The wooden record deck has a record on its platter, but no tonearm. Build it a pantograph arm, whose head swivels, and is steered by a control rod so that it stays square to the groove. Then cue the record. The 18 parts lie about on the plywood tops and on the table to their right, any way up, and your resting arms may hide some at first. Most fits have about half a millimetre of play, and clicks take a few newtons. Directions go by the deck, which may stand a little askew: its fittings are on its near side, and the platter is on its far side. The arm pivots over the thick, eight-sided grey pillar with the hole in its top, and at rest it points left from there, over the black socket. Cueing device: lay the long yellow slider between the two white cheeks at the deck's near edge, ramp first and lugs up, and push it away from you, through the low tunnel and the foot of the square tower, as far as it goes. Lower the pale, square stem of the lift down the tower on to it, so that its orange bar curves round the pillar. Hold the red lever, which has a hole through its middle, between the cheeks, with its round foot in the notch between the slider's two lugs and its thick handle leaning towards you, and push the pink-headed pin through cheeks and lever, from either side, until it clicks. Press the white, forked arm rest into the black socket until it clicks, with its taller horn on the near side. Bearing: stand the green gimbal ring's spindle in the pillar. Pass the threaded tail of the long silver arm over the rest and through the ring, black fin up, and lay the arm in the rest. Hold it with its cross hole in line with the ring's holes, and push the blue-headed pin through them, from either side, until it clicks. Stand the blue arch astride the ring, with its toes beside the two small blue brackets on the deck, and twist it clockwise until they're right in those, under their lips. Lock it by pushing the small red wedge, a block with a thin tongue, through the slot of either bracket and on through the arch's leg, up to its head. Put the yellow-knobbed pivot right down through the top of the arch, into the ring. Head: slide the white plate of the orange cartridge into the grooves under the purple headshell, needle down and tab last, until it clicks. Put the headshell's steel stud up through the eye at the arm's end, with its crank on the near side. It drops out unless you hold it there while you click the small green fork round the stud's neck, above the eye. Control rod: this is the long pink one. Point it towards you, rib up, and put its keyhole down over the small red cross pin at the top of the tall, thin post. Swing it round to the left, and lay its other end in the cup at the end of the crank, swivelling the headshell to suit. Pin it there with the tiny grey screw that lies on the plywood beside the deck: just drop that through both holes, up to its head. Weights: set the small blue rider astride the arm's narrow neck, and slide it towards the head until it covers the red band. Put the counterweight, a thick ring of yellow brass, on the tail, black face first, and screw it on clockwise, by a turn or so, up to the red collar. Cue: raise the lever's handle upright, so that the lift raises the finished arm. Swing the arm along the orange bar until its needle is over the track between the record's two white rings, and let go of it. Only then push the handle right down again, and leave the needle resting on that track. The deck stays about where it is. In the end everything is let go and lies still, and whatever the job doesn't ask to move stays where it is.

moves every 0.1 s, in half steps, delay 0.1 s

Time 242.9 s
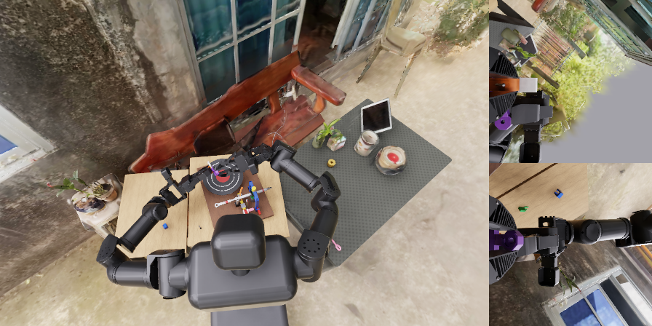C560 R459754383408530474461424552022e575746344 L451759389584472546520438424015e367754284

L507512493
L505510494
L505508494
L504508496
L504506496
L504506496
L502506496
L502506496
L502504498
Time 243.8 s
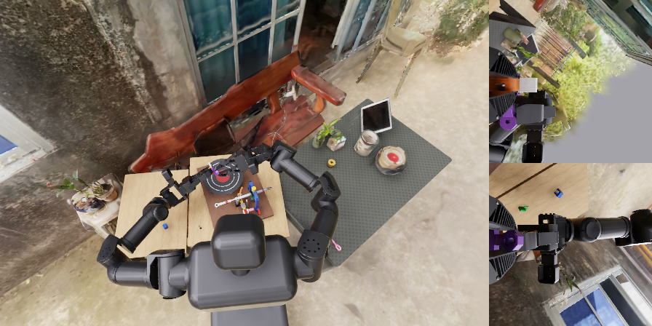C560 R459754383408529474461424552022e575746344 L452760388585472545520437425015e367755284

L502504498
L502504498
L502504498
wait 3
L500502498500502500515
L500502500500502500515
L500502500500500500513
L498494504502498498506
L498494504
L498496504
